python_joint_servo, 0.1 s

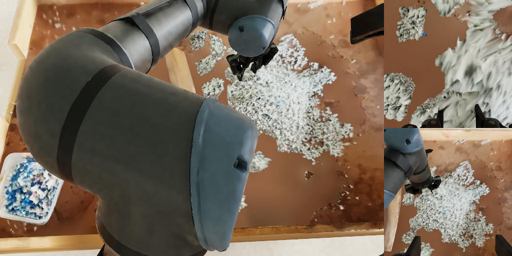R joints -71 -54 -112 -77 81 15, 380 -307 433, 49 0 -87, 1 -100 1, 88. L joints -117 -129 -75 -66 90 -45, 580 -202 84, 0 0 -100, 30 -95 0, 37. Camera 67 6 767, 46 -6 -89, -7 -100 3
right.servo_j([-1.243, -0.939, -1.951, -1.338, 1.413, 0.264])
right.gripper.move(0.088)
left.servo_j([-2.047, -2.244, -1.316, -1.157, 1.566, -0.792])
left.gripper.move(0.037)

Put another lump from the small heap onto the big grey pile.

left.servo_j([-2.047, -2.244, -1.316, -1.157, 1.565, -0.792])
left.gripper.move(0.006)
